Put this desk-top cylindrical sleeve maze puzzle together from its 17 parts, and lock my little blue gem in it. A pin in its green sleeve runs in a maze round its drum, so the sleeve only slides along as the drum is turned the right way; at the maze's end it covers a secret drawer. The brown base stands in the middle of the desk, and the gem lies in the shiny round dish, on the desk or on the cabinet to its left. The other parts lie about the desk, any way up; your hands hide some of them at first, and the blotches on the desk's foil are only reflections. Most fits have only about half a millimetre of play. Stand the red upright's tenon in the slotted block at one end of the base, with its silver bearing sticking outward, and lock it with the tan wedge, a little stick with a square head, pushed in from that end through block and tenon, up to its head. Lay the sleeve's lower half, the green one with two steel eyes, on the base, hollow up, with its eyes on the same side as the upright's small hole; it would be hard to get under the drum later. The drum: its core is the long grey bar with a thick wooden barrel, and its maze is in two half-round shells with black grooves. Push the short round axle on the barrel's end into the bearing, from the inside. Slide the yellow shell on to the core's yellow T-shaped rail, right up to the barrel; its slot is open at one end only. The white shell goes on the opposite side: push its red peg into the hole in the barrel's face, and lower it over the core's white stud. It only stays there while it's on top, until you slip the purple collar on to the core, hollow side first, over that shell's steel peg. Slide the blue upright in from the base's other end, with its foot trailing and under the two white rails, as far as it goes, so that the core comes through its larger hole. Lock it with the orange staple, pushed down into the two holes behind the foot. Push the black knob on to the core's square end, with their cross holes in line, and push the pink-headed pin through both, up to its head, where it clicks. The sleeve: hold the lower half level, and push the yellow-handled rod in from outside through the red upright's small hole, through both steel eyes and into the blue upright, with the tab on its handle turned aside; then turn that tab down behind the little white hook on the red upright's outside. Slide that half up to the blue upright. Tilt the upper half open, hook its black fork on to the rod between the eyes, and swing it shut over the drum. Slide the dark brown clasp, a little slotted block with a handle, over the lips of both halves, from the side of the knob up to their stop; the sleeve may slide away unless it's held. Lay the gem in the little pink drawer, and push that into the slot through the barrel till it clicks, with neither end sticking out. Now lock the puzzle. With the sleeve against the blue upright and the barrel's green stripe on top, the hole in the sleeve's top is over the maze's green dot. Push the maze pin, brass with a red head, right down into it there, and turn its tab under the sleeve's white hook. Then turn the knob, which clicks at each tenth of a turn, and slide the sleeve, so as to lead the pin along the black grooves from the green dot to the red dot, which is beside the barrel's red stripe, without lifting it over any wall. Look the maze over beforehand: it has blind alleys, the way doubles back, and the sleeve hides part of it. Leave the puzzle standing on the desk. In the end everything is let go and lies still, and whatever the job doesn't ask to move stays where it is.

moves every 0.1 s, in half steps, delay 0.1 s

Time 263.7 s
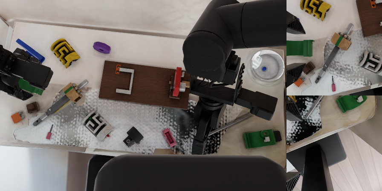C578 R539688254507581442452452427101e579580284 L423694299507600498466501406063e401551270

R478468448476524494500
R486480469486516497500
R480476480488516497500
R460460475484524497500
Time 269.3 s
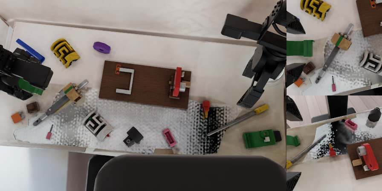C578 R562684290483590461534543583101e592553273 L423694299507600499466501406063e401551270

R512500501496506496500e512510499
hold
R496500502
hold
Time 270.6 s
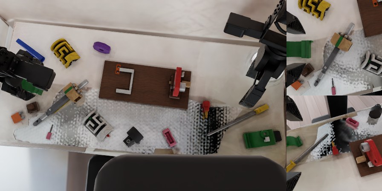C578 R564685290484590459538544581101e593555273 L423698300507600499466502406063e401554272

L500524496
L500522498
L500522498
L500514498
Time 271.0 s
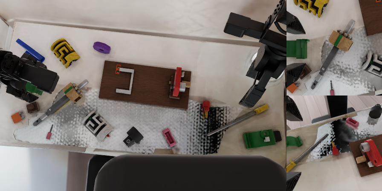C578 R564685290484590459538544581101e593555273 L424703299507600499466501406063e402558275

L500514498
L500516500
L498518498
L500516498
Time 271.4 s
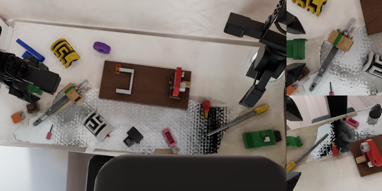C578 R564685290484590459538544581101e593555273 L424705299507600499466501406063e402560276

L500512498
L498506500
hold
L498502500498500500460
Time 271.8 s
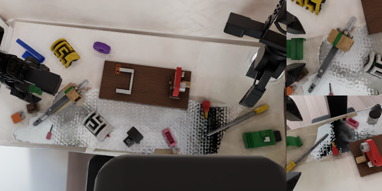C578 R564684290483590459538544581101e593555273 L424707299507600499466501406063e402562277

L500502498498500500460
L498502498500500500460
L498500498500500500460
L500500498500500500460
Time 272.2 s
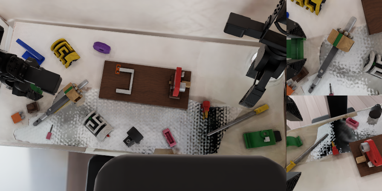C578 R564684290483590459538544581101e593555273 L424707299507600498466501406044e402562277

L500500498500500500460
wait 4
L498454500
L498408500
L532404505500514500490
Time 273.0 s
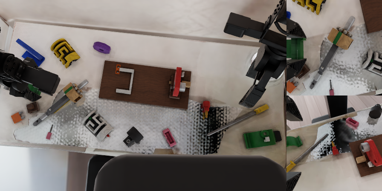C578 R564684290483590459538544581101e593555273 L424702298507600498466500406044e402558275

L560422501502528500490
L577450494500534500490
L575470494500532500490
L559484495500524500490
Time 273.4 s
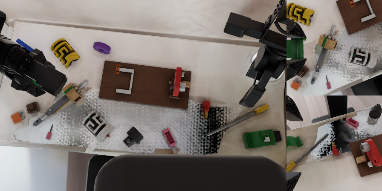C578 R564684290483590459538544581101e593555273 L435688298506600497449501414044e408546273

L559492491498526500490
L567496489498530500490
L559498491500526500490
L557500491500526500490
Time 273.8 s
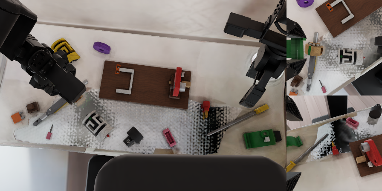C578 R564684290483590459538544581101e593555273 L447686297506600496434501425044e415544277

L567502491498530500490
L559502491498524500490
L559502491500524500490
L565500491500530500490
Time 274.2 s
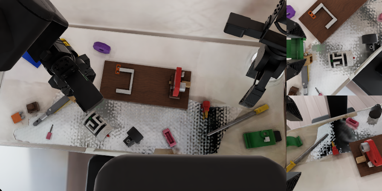C578 R564684290483590459538544581101e593555273 L459686296505600495422501438044e423544281

L559500489498526500490
L559502493498524500490
L567502493500530500490
L559500493500526498490e517520515
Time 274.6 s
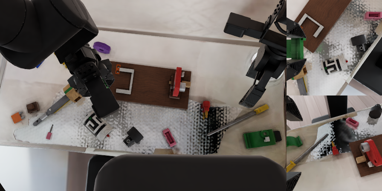C578 R564684290483590459538544581101e593555273 L471686295503600494411500454044e432545285

L557500493498524500490e509524517
L567502493498528500490
L563500493500524498490
L559504493500524498490e519530518
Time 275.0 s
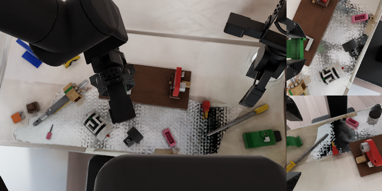C578 R564684290483590459538544581101e593555273 L483686293502600493404500472044e437549288

L567508491500530500490e518542522
L563508491498524498490
L559518491498522498490
L561528495500526500490e532554523
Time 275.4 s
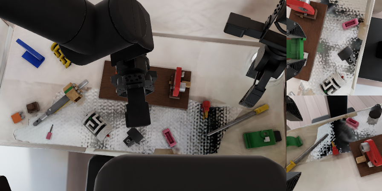C578 R564684290483590459538544581101e593555273 L494687292502600493401501489044e442555291

L559530491498526500490e522564524
L553532488496518498490
L543532491498516500490
L535528493500514500490e511554513
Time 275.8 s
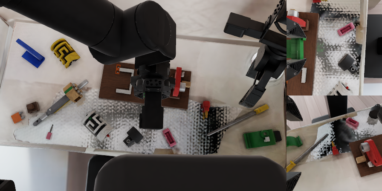C578 R564684290483590459538544581101e593555273 L505693291500600492400501506044e448564295

L528522496500510500490e493556511
L521514494
L510514495
L504516498500502500490e482540505
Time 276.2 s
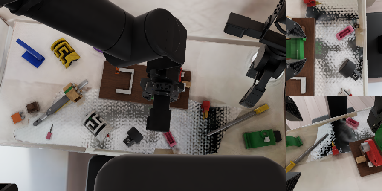C578 R564684290483590459538544581101e593555273 L509697290500600492401501512044e449573296

L502518498e476548504
L504518496
L504516496
L502514500e486534501
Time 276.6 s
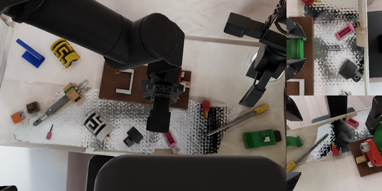C578 R564684290483590459538544581101e593555273 L509700290500600493401501512044e446579297

L502512498e480538500
L502508496
L504502496
hold
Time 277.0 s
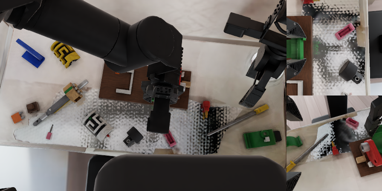C578 R564684290483590459538544581101e593555273 L510702290500600493401501513044e444583297

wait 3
L498504502500502500490
L496508502
L496512502
L498514500e486530499
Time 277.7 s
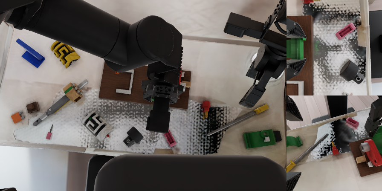C578 R564684290483590459538544581101e593555273 L510703291500600493401501513044e444584297

L498510500e486526499
L502504496
L502502496
L502502496
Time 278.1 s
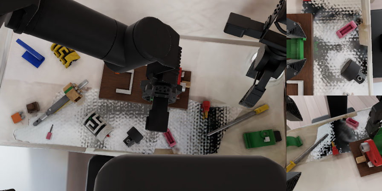C578 R564684290483590459538544581101e593555273 L509704291499600493401500513044e442587297

L502502496
L502502496
L502502496
L502502496
L500500498
L500500502
L500500502500500500516
L500500500500500500516e494508500
L500500500500500500514e494508500
L500500500500500500506
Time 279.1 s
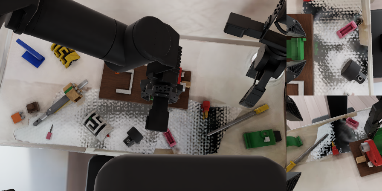C578 R564684290483590459538544581101e593555273 L509704291499600493401500513054e442588297

hold
hold
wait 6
L492456499498498502500
L484410499498496506500
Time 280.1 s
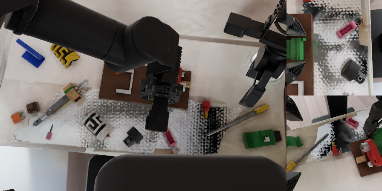C578 R564684290483590459538544581101e593555273 L509703291499600492401500513058e441587296

L467420491495490510475
L449454480491486515475
L440474473487486517481
L440476475489486517493
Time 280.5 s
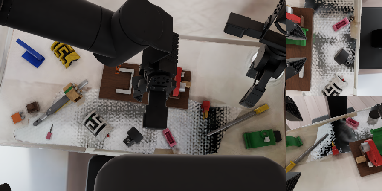C578 R564684290483590459538544581101e593555273 L499690288490598485401490505035e434579295

L434478473488486519500
L438480473488486519500
L438480473488486519500
L436478471488484519500
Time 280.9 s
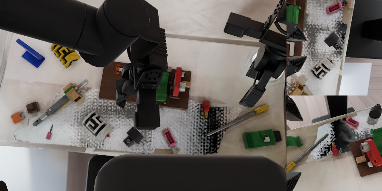C578 R564684290483590459538544581101e593555273 L486686283478595476403476496034e429577294

L438480473489486517500
L438480473489486517500
L436478471486484519500
L440480473488484519500
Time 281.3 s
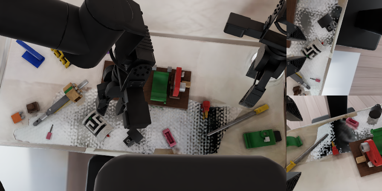C578 R564684290483590459538544581101e593555273 L475682278470589467407465489034e424575292

L440480475488486519500e481482490
L436478471486486519500
L436478473488486519500
L436478473488484519500
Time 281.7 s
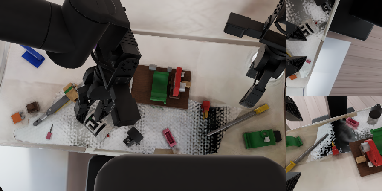C578 R564684290483590459538544581101e593555273 L461677272462580454415450482034e419572290

L436478471488484519500
L440480473489484517500
L440478471488486519500
L436478471488484519500e485478487
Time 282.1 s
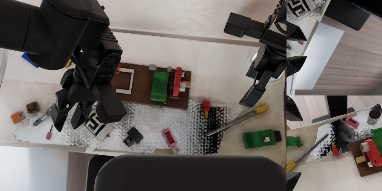C578 R564684290483590459538544581101e593555273 L450673267457572445424439479034e414571287

L440480471489486517500e489474487
L438478475488486519500
L436476471486484521500
L438478471488484519500
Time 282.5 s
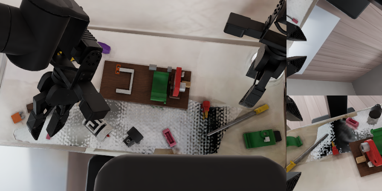C578 R564684290483590459538544581101e593555273 L437668261454561435435427477034e410567284

L438480473490482519500e489474487
L436480473490478519500e495470488
L447484482493482517500
L462498493501476514500
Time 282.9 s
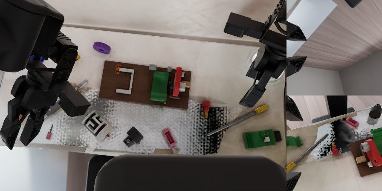C578 R564684290483590459538544581101e593555273 L425664256456550425449418475034e407564281

L472508502507468511500
L487518515515464507500e487482485
L502524522520464506500e495480490
L506524529522468506500
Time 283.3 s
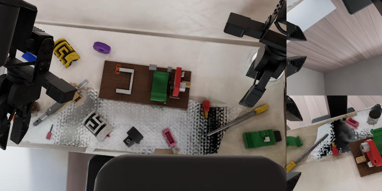C578 R564684290483590459538544581101e593555273 L421667257470552420462417460034e403562278

L510528527524468504500
L512528527524468502500
L512528527522466502500
L510528525522466502500
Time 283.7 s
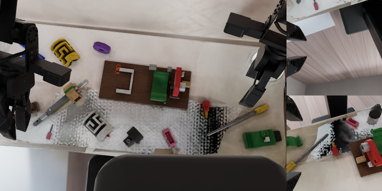C578 R564684290483590459538544581101e593555273 L423673263486565425476425439034e400561274

L510528527522468502500
L512526527522468502500
L514526525522468502500
L512526525522468502500
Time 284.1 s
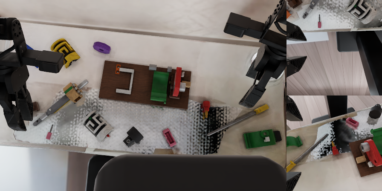C578 R564684290483590459538544581101e593555273 L425679269501576436493436424034e394562269

L512528525522468502500
L514528525522468502500
L514526525522468502500
L514524527524468502500
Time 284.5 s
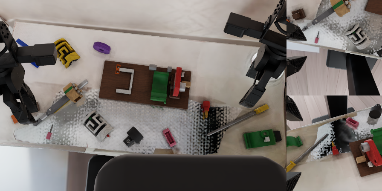C578 R564684290483590459538544581101e593555273 L427685275513586451514449415034e389565263

L514526527522468502500
L516526527522468500500
L514526527522468500500
L514522521520470502500e480524472
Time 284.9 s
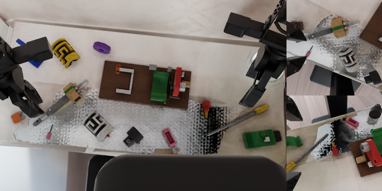C578 R564684290483590459538544581101e593555273 L429691281521593470535465413034e383570257

L513518519518476501500e488518479
L511514515514482501500
L508510505506490498500
L506508504504492498500
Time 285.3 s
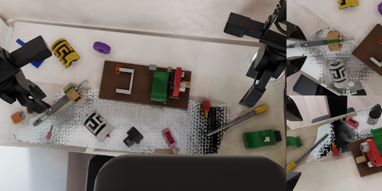C578 R564684290483590459538544581101e593555273 L431694285523596485549475417034e380574252

L505510508506490500500
L505510508508488501500
L505510508508488501500
L507510507508488501500
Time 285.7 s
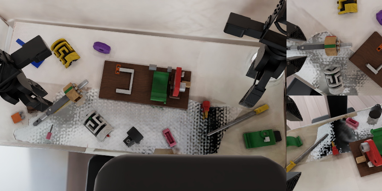C578 R564684290483590459538544581101e593555273 L432696287524597492555480419034e379576250

L506508504506490500500
L506504498
L504502498
L504500498
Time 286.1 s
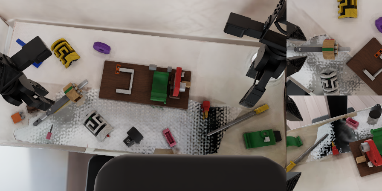C578 R564684290483590459538544581101e593555273 L432698288523597496560483422034e379578249

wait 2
L508520497
L512538497498502498500
L507544493
L503528492
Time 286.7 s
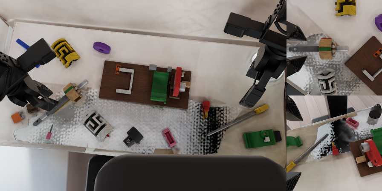C578 R564684290483590459538544581101e593555273 L434702289525597496559482421034e380578253

L502522494
L504522498
L504522498
L502514496
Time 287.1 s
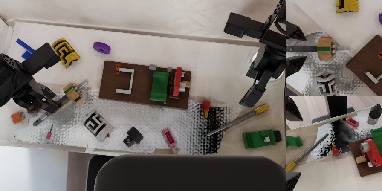C578 R564684290483590459538544581101e593555273 L435707288524597495559481421034e382579257

L502512498
L502514500
L504514498
L504516498
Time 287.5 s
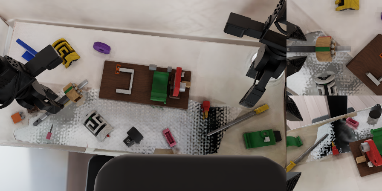C578 R564684290483590459538544581101e593555273 L436709288524597495559481421034e383579259

L502510498
L500504498
hold
L500502500500500500467
